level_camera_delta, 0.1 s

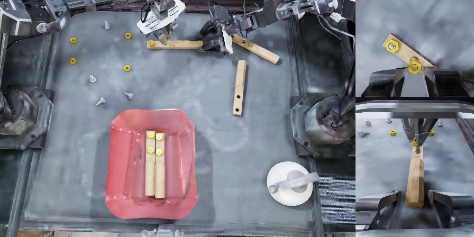R 75 809 527, -85 53 -6, -7 2 100, 40. L -38 777 522, 1 100 0, 78 -1 62, 18. Camera 831, 0 95 30, 100 0 0

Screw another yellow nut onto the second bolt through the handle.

R500500500500500500499 L500502499500500500482
